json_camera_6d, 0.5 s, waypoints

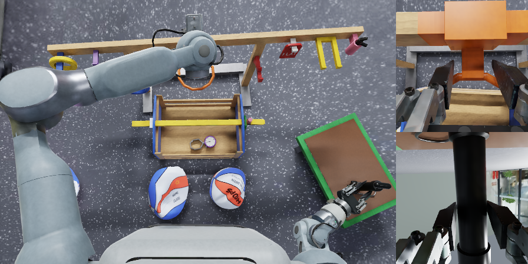R 613 197 965, 83 -47 29, -54 -82 21, 34. L -10 -270 907, -3 -28 96, 100 -6 1, 42. Camera 1213, -1 -24 -97
{"right": {"position": [0.613, 0.197, 0.965], "rotation": [-0.142, 0.329, 0.934, -0.539, -0.817, 0.206], "gripper": 0.034}, "left": {"position": [-0.010, -0.270, 0.907], "rotation": [-0.059, -0.958, -0.279, 0.998, -0.063, 0.008], "gripper": 0.042}}

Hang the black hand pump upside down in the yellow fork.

{"right": {"position": [0.613, 0.197, 0.965], "rotation": [-0.143, 0.327, 0.934, -0.538, -0.818, 0.204], "gripper": 0.021}, "left": {"position": [-0.008, -0.256, 0.858], "rotation": [-0.059, -0.959, -0.279, 0.998, -0.064, 0.008], "gripper": 0.042}}
